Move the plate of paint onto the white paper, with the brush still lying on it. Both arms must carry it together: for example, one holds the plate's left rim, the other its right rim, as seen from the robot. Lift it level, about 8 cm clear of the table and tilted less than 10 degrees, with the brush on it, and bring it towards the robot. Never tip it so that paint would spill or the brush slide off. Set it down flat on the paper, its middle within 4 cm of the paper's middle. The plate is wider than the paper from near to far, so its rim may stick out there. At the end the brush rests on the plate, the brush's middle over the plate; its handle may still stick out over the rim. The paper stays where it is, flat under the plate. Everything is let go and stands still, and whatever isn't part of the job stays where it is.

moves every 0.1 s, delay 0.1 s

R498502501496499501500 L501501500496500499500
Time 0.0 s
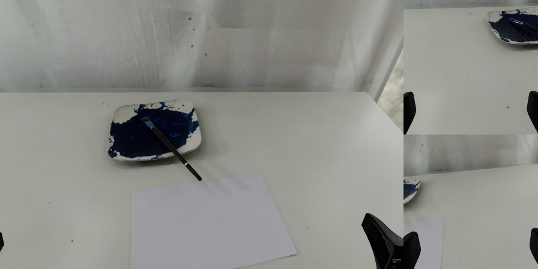C540 R564578298491526596599509507100 L419581298499540591600503500100

R496503502491499501500 L502502500492500498500
R492504505484498503491 L504501502484499495490
R489502508479497504491 L506499505479499494491
R483500515474496505487 L509495512475499491487
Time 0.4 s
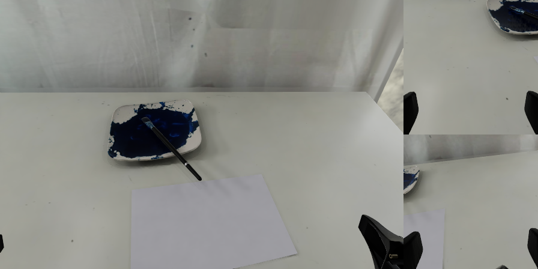C540 R562580299489541591599513507092 L420583298500554584600501499092

R479498521471495506491 L510492519473498489490
R473495533470495508486 L513489533472498487485
R468494543470495509489 L515488544471498487489
R463495554473494510486 L514489558474498487486
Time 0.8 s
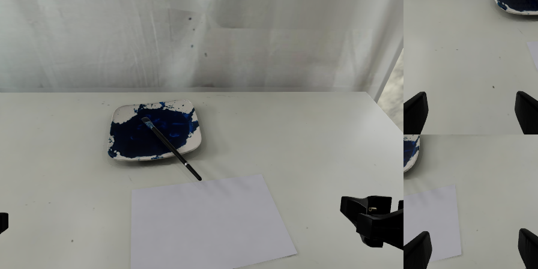C540 R554579308480568571597523506074 L423579307507577563599489503073

R460498561475494510490 L514492565477498487490
R459502565479494510488 L513497570481498488488
R459506566482494510492 L512502571484498488492
R459510565486494509489 L511507572487499489489
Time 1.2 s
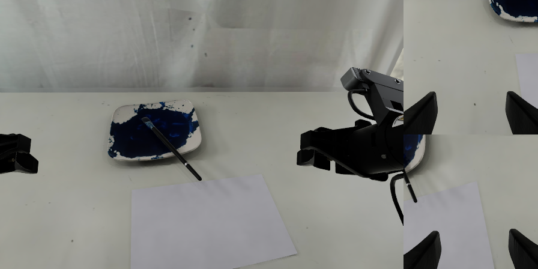C540 R541580329469582549594535502058 L427578330516589542597479508057

R459513565488494509492 L510510572489499489492
R459517564490495510490 L510515571491499490489
R459520563492495510493 L509518570493499491493
R459523561494494510493 L508522568494500491493
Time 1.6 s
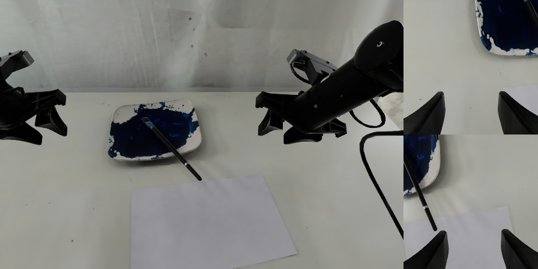C540 R529585352458583537589545501045 L430583355525591533595470511044

R458525560495494510500 L508524567495500490500
R457529558496493511500 L508528566497501490500
R457531556497493512500 L508530565498501490500
R460530548499493511500 L508530556500501491500
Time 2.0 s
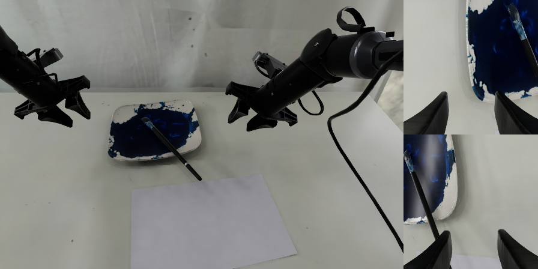C540 R515596372447579530584555503041 L431593379533590529592462512040

R464527540500494510500 L508528548500501492500
R470521529501494508500 L507522536501501494500
R475516523501495508500 L506518528501501494500
R482510514501496506500 L504511518501501495500
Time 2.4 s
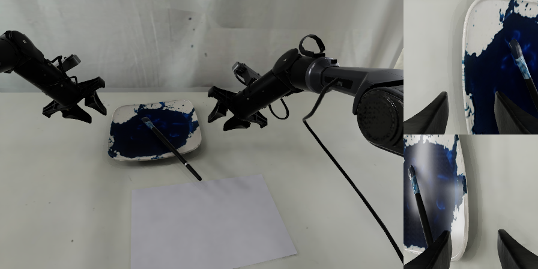C540 R506606385438574527578562507041 L433603393539587530589456510040

R487505509501497504500 L504506512500501496500
R492501504501497502500 L503502505
R494498501501498501500 L502500502
R496497499 L502499500
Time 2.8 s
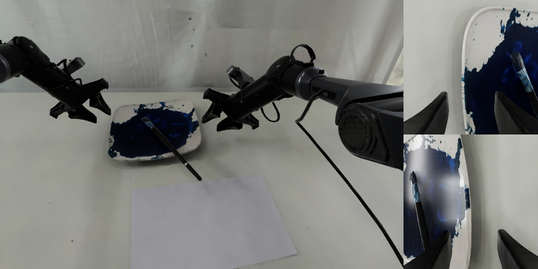C540 R504609387436572527576564508041 L434605395541586530589455509040

R497497499 L502499501
R497497499 L502499500
R497497498 L502499500
R497497499
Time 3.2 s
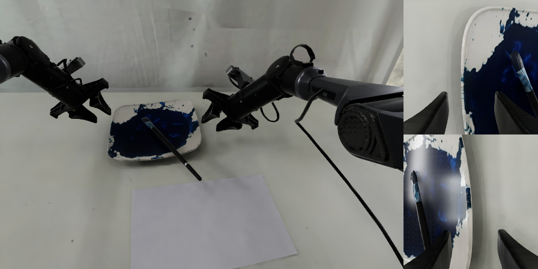C540 R503608387436572527576565508041 L434605395542586530588454510040

R498498500
R499498500
hold
hold
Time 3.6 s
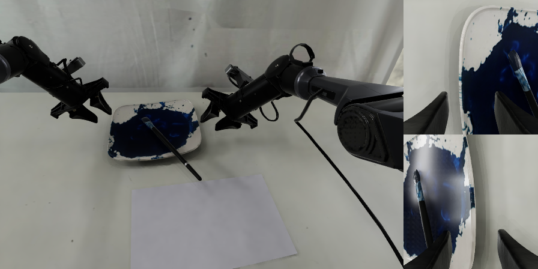C540 R503608387435572526576565509041 L434605395542586529588453510040

hold
R492505502500500501500 L503508504
R485509504 L506516508500499500500
R480514505500500502492 L509522510500499500494
R481516504499500501492 L511522510500499500494
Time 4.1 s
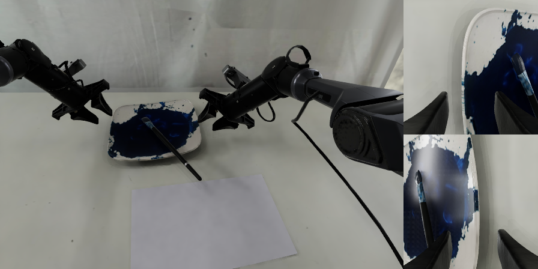C540 R499610388434571526575566511037 L434609397542586529588453511037

R485515505 L511518510
R490510505 L510511509
R494509505499502500495 L508508508
R496508504499501500495 L507507507
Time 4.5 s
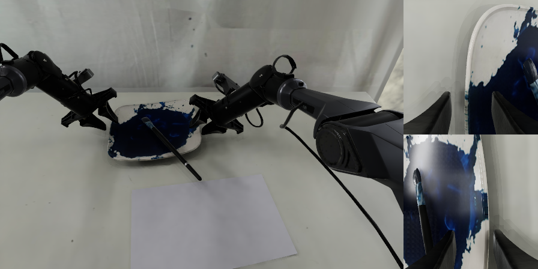C540 R494613388433570525574567510031 L437614399543586528587453512035

R496509504 L506507507
R496509503 L506507507
R497507501 L505504506
R498507500499501498495 L505504505502500501495
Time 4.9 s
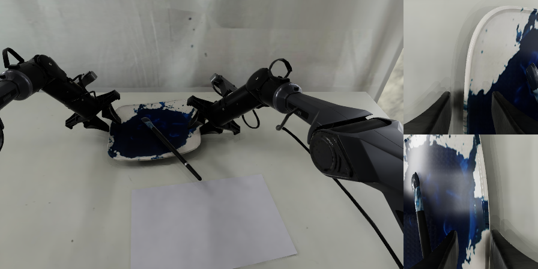C540 R492615390433569525573567510029 L438616400543586529587452512035

R498507501500501498495 L505504505502500501495
R498506502 L505504504
R498505502 L504503504
R499503502 L504502504
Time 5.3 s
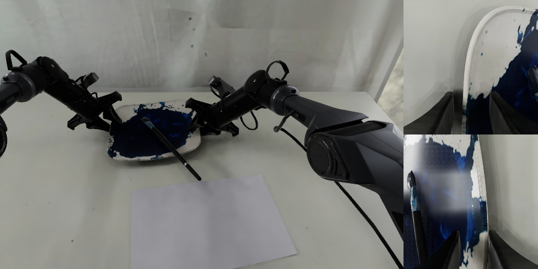C540 R492617390433570525574567510025 L438617400543586529587452512031

R500502501 L503502503
R501502501 L503502503
R501502501 L503502502
R501501501 L503502502
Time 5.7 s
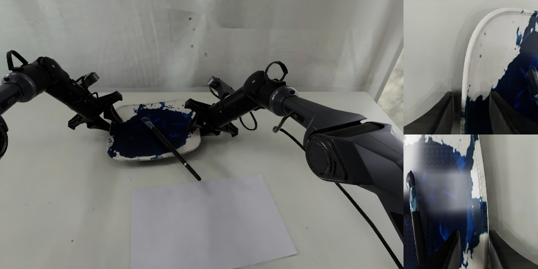C540 R491617390433570525574567510025 L439617401543585530587452512031

R501501501500501500476 L502502501501500501469
R501501501500501500476 L500501500500500501469
R499499500500500500484 L499502499500500501473
R499499500501499500484 L499502499500500501473
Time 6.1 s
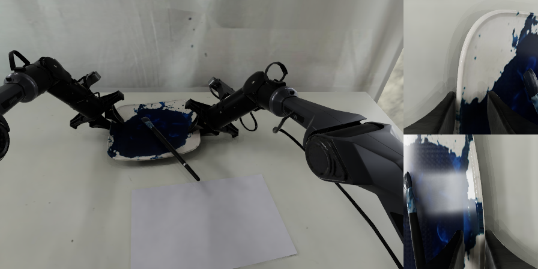C540 R492617390434571525574567508018 L439617401543585531587452511027

R499499500501499500484 L499502499500500501473
L499502499
hold
hold
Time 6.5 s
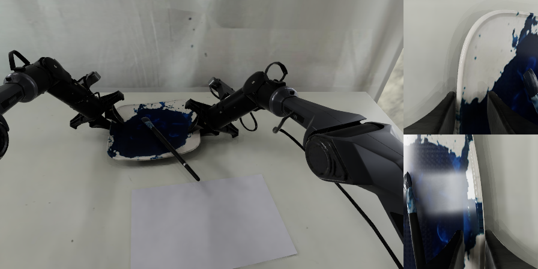C540 R492617390434571525574567508018 L439617401543585531587452511027

hold
R500495500 L500496499
R501490499 L500490498
R502481497 L501481496
R503472495 L502471495
R504460493 L504459492
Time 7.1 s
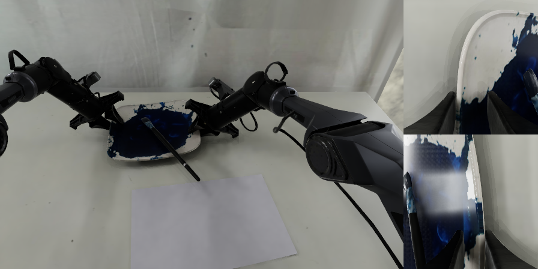C540 R492617388434571524574567507018 L440617400542586530587453513027

R506449492 L505448491
R509445489504499500490 L508444488
R511446485504499500490 L511445485
R512456483503499500490 L512456482
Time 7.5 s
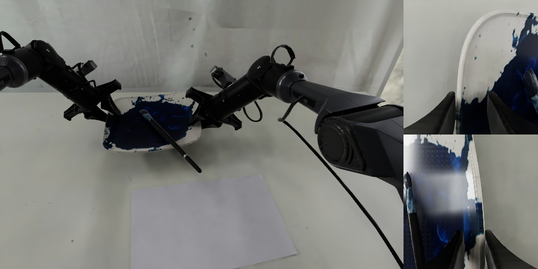C540 R494604385434571523574567506018 L441604396542586529587453513027

R512465484503499499490 L512465482
R510475488504499500490 L509475487
R508480492504500500490 L508480492
R506483498505500500490 L505483498503500500490
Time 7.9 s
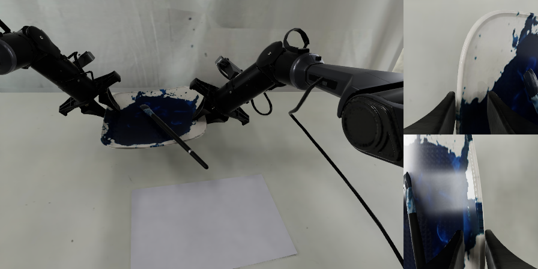C540 R496599379434571522574567506018 L444599390542586528587453514027

R503484502505500500490 L503484502504500500490
R502484505506499500490 L502484504504500500490
R502484505506499500490 L501484505504501500490
R502484505506500500490 L502484505504501500490
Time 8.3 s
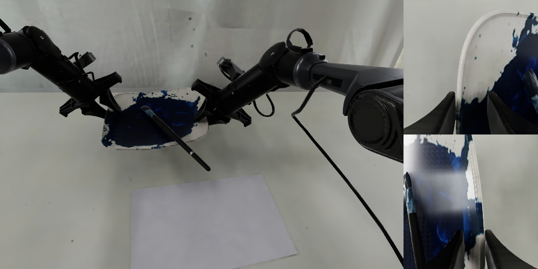C540 R497599378434572522574567505018 L444599389542587528587453514027

R502484505506500500490 L502484504504501500490
R501486504505499500490 L501486503503500500490
R501490503503499500490 L501490502
R501494502 L500495501
